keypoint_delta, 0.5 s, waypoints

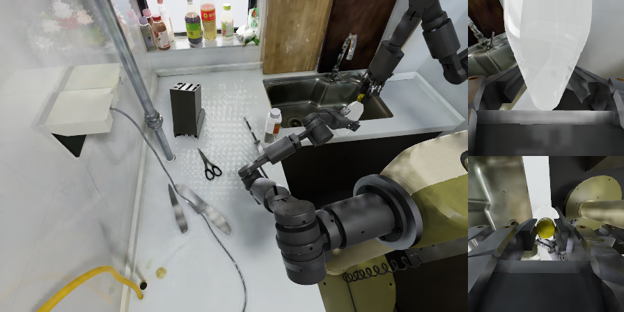R 519 594 698, 0 100 -1, 3 -1 -100, 26. L 516 715 696, 75 46 47, 54 -1 -84, 62. Camera 1008, 0 82 57, 100 0 0

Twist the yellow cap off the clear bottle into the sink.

R500496500484500463516500537 L500501500478499534522498466
